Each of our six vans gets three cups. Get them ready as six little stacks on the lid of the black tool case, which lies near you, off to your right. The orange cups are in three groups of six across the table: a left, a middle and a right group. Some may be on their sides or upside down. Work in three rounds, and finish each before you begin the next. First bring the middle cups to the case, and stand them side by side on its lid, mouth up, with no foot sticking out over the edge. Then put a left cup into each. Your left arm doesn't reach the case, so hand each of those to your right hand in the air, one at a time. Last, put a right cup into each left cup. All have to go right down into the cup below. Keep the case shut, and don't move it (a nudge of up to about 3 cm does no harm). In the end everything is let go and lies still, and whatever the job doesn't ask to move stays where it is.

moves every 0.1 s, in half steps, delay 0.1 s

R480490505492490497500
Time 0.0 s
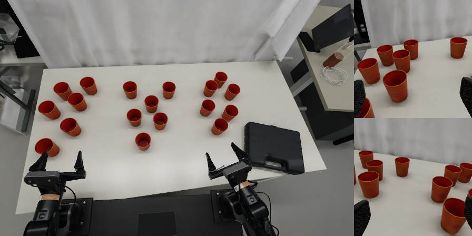C564 R557668298467520592593489535100 L419670292492520598599508507100

R459482509482482497500
R420468521472468494500
R392456531468460492500
R365468537467458490492
R351484540467458488492
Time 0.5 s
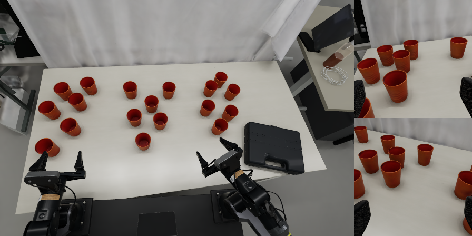C564 R541666302451544575582494557096 L419670292492520598599508507100

R345510534469462486494
R344524526473464484500
R349542514477468484500
R353554506479470485500
R367566505485476487500
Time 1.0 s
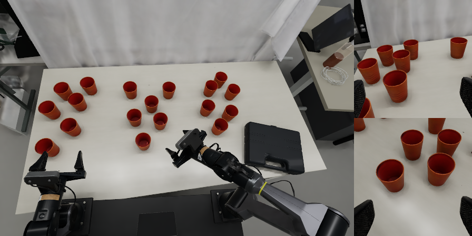C564 R510675306443567548564500577091 L419670292492520598599508507100

R379570508489482491500
R409560516496490496500
R430548523
R459522519
R475502512504498504500
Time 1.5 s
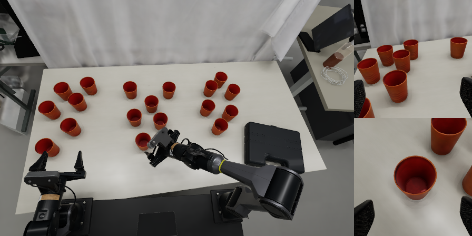C564 R493690308445574539559502581091 L419670292492520598599508507100

R486490507506498504500
R488488505506498504500
R490490505504498504500
R490490505
R492492503
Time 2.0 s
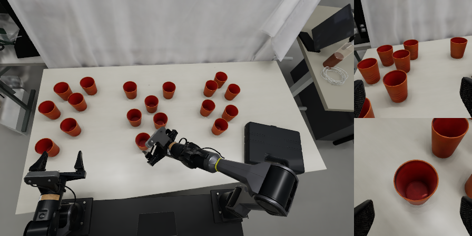C564 R492689309444573540559502581091 L419670292492520598599508507100

R496494502
hold
hold
hold
R485516511
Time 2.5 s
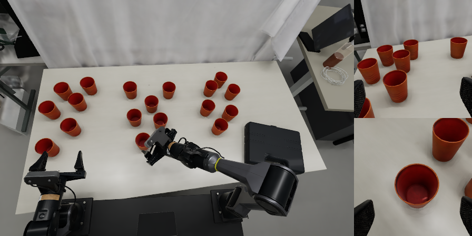C564 R491688309443572540558501581091 L419670292492520598599508507100

R470534522
R460546529502500500500
R460548529
R464542526
R468534522
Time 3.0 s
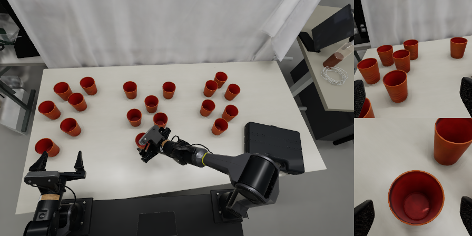C564 R484697314444572540559500581091 L419670292492520598599508507100

R475526516
R481520513
R489512507
R496504504
R498502500498498500460
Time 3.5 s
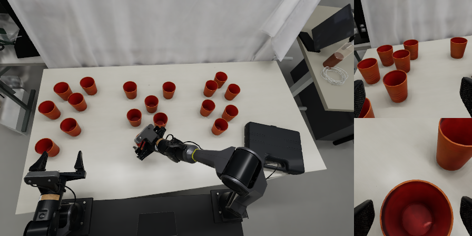C564 R481701317443572541559500581091 L419670292492520598599508507100

R500500500498498500460
R500500502498500500460
R504504500500500498460
R504502500500500498460
R504502500500500500460
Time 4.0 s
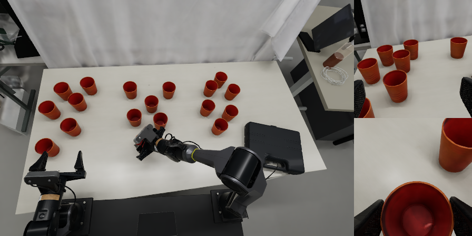C564 R480701316443571540557500582067 L419670292492520598599508507100

R512472495
R523442491500502500490
R569418493500510498490
R608410497500518498490
R644428506498528498490
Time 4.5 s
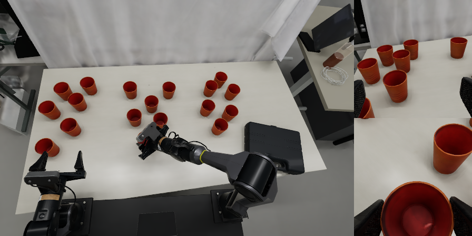C564 R488689316444571543561501579067 L419670292492520598599508507100

R660446511498532498490
R667464517498538498490
R667472517498542498490
R667476519498546500490
R669478519498550500490
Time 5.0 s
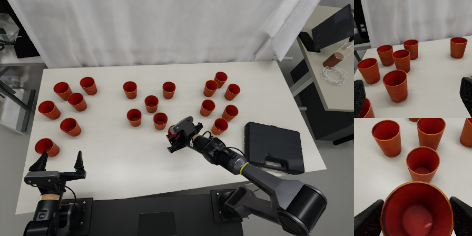C564 R522679320458571557581500559067 L419670292492520598599508507100

R669478517498554500490
R667478515498558502490
R667480513498560502490
R668480511498562502490
R668482507498564500490
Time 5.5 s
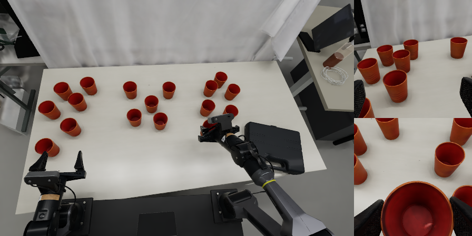C564 R558674325485571569598501519067 L419670292492520598599508507100

R666482505498566500490
R668480505500566500490
R670480505502564500490
R670486503500562500490
R670492501500558500490
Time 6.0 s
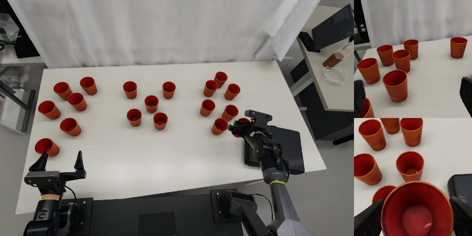C564 R594671327519572567596502471067 L419670292492520598599508507100

R670492501500554498490
R670492503502552498490
R670490503502546496490
R672490503504544496490
R672492501502540496490
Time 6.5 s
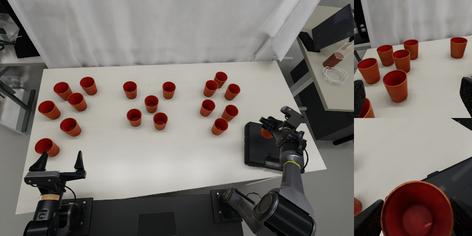C564 R630671326541573554578502438067 L419670292492520598599508507100

R672492501502536496490
R664504501502530496490
R656514502502528496490
R608534501502518496490
R566548502502510496490
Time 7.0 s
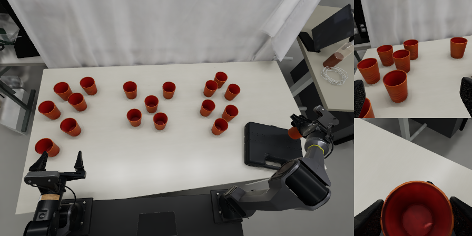C564 R662675327553573543562501422067 L419670292492520598599508507100

R530534502
R514514503
R504502500
hold
hold
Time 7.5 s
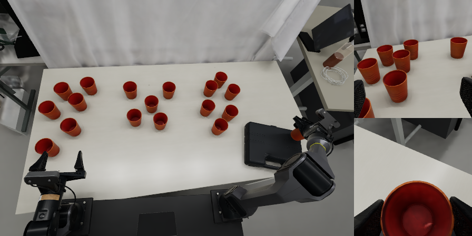C564 R666679327554572543561501421067 L419670292492520598599508507100

hold
hold
hold
hold
hold
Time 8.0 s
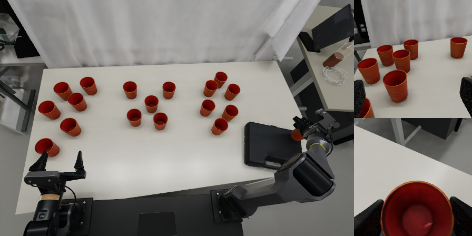C564 R666679327554572543561501421067 L419670292492520598599508507100

R502512498
R502528498500500502490
R502536500
R502538500
R500532502
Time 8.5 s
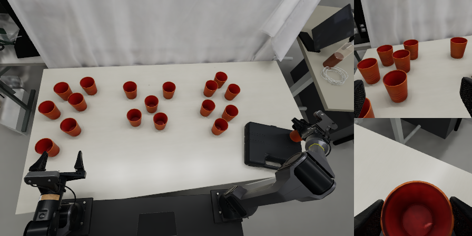C564 R666684327554572543561501421067 L419670292492520598599508507100

R500526502
R500516502
R500508502
R500504502500500502514
R500504502500500502510
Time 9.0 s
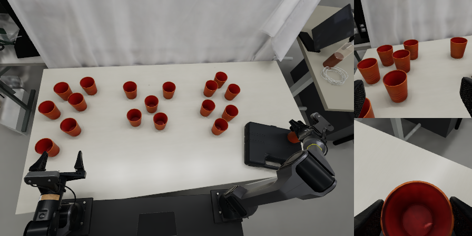C564 R666686327554572543562501421068 L419670292492520598599508507100

R500504502500500502507
hold
hold
hold
R494468498
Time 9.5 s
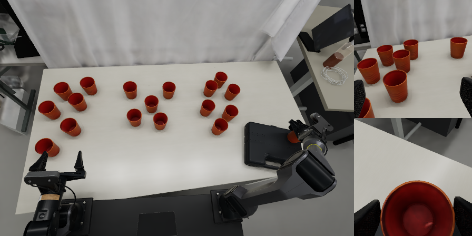C564 R666687327554572543561501421076 L419670292492520598599508507100

R488436493
R438422494500492500500
R390424499500484500500
R349454506500472500500
R331484507496466502500
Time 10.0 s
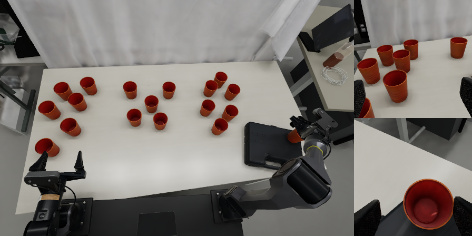C564 R653673327551571548567502425076 L419670292492520598599508507100

R325504508496460502500
R325510508496458502500
R325512508498454502500
R327514509498452500500
R325516506498448500507
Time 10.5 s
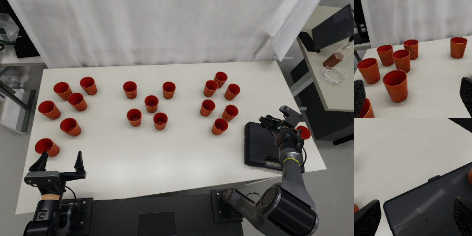C564 R617674330534572561586501450076 L419670292492520598599508507100

R325516504498446502507
R328516501498442500508
R328516499498440500505
R328518495498438500505
R328516493500438500500
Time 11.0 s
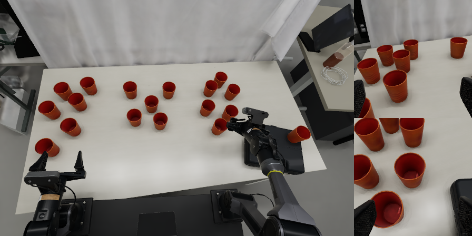C564 R580676331506572569599501490088 L419670292492520598599508507100

R328514493502438500500
R328512493502438500500
R330514491502440500500
R328514489500442500500
R328508493502446500500
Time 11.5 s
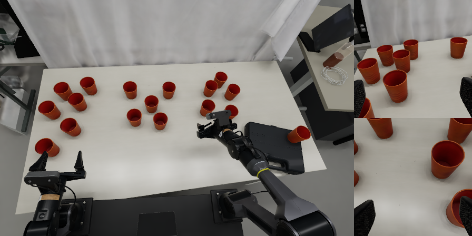C564 R544680329476573564594501534089 L419670292492520598599508507100

R328506495504448502500
R337516503504456502500
R347526512504462500500
R384534522502478502500
R420538529502488502500
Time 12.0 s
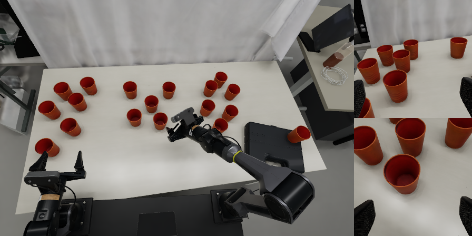C564 R512685331458572554579501561089 L419670292492520598599508507100

R459526519
R479510509
R490498501
R492496499
R492496499
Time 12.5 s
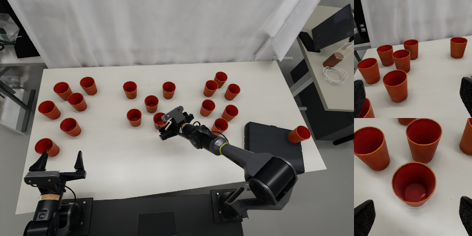C564 R508689333457572554579501562089 L419670292492520598599508507100

R492498499
R494498500
hold
hold
hold
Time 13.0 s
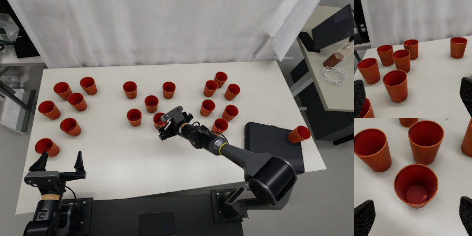C564 R507688333456572554578501562089 L419670292492520598599508507100

hold
R489516513
R478534529
R471546538
R469548538
R472540534
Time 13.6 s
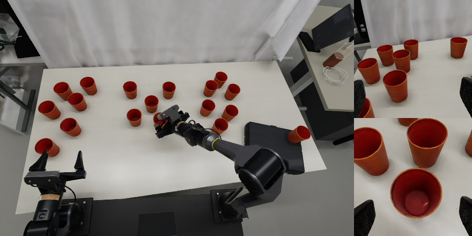C564 R503695339457572554579501562089 L419670292492520598599508507100

R476536528
R482526523
R487520517
R493510510
R500504506
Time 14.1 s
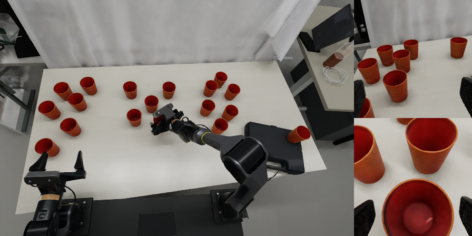C564 R499701343456572554578501562089 L419670292492520598599508507100

R502500502502500500460
R502500502500500500460
R502500502500500500460
R504500500500500500460
R502500500500500498460
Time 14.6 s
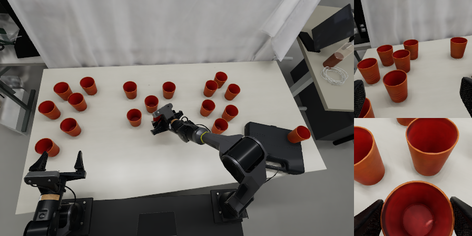C564 R499701343456572554578501562068 L419670292492520598599508507100

R502500500500500498460
R504468498
R508438499
R551412491500510500490
R591400484500518502490
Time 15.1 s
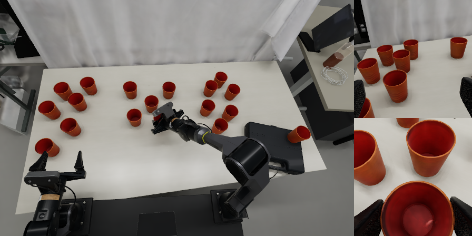C564 R500694343457572555579500562068 L419670292492520598599508507100

R634418477500526500490
R654444470496532500490
R665466467496536498490
R667474467496538498490
R667478467496542500490
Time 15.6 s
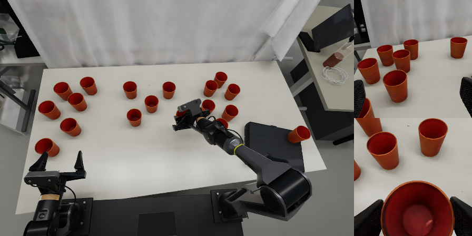C564 R531680339470571564591501542068 L419670292492520598599508507100

R667480465496544500490
R665480463496548500490
R663482461498552500490
R663482459498556502490
R665484459498558502490
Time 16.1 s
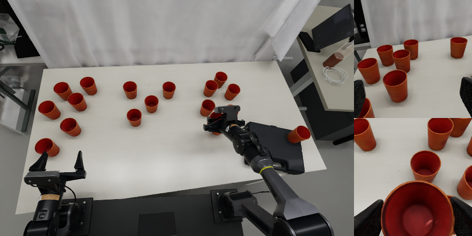C564 R566674333494571571600501507068 L419670292492520598599508507100

R663486455496560502490
R661488453496562502490
R660490450496562502490
R660488450498562500490
R660486450500562500490
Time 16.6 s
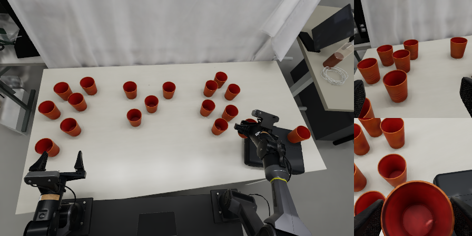C564 R602671324525572565593501462068 L419670292492520598599508507100

R660490450500560500490
R660496448500558500490
R660498448500554500490
R662496451500550498490
R664494451502548498490
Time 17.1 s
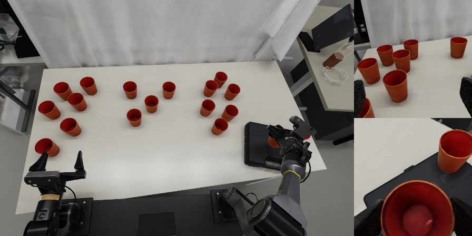C564 R635671313549573548569501427068 L419670292492520598599508507100

R656506452502542498490
R647518456502536498490
R600538471500522498490
R559552484500512496490
R524536496
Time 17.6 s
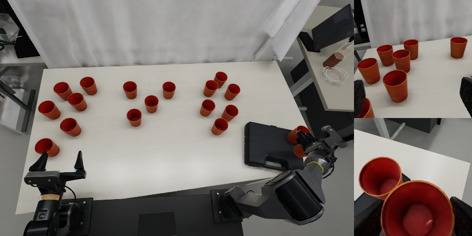C564 R661676306559572535550501413068 L419670292492520598599508507100

R508520499
R502506498
hold
R500504496
R500504496
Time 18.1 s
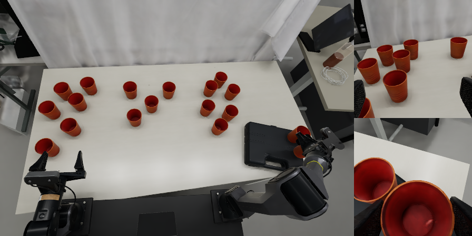C564 R662678306560571535550501413068 L419670292492520598599508507100

R500504498
hold
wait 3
R500516500500500502490
R498532500
R500538500500500504490
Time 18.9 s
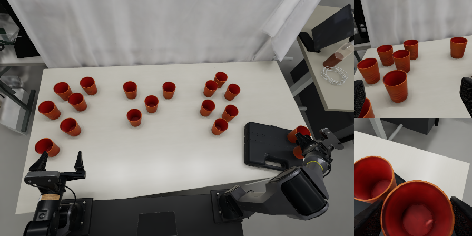C564 R662681305560572535550500413068 L419670292492520598599508507100

R500536500
R502526500
R500520502
R500512502
R500506500
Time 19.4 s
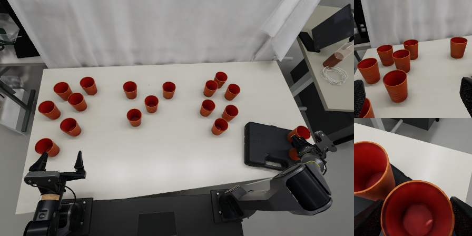C564 R662686305559572535550501413068 L419670292492520598599508507100

R498506500500500500514
R498504500498500502510
R498504500498500502507
R498504500
hold
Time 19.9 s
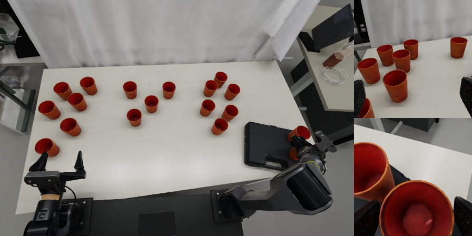C564 R663687305560572535549501413077 L419670292492520598599508507100

hold
R492470497
R486438493
R442420504500490498500
R399418517502480498500
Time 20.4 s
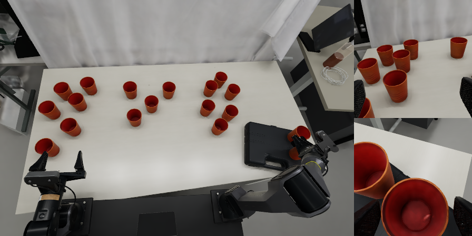C564 R660681304559573534550500413077 L419670292492520598599508507100

R360448533502468498500
R341476536502460502500
R333498537500454502500
R333506539500450502500
R333508541502446500500
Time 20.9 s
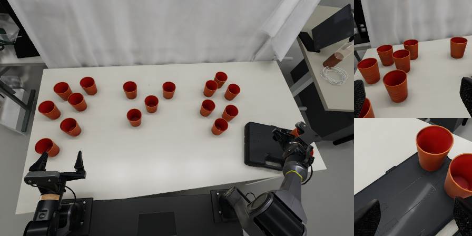C564 R628674312547573551573501432077 L419670292492520598599508507100

R335508539502442500500
R335508535502438500504
R333508533500436500500
R332510531500432500505
R332510529502432500500
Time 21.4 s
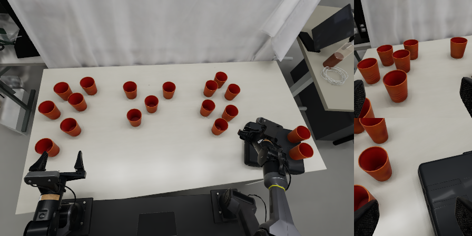C564 R593676321519573566596501471081 L419670292492520598599508507100

R334510525502432500505
R332506525504432500500
R332506525504436500505
R330506525504438502500
R330498525506442502500
